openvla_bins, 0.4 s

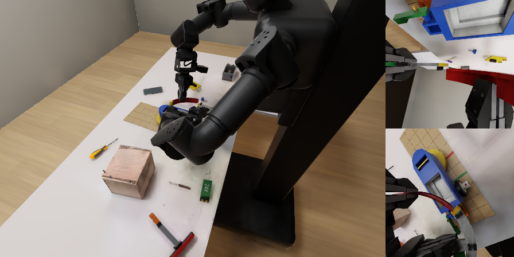R -57 -157 1013, -15 85 50, 56 49 -67, 4. L 67 -90 998, 57 -34 75, 14 -86 -49, 7. Camera 851, 0 -68 -73

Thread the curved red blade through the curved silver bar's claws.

132 127 130 125 134 132 0 128 128 128 128 128 128 0
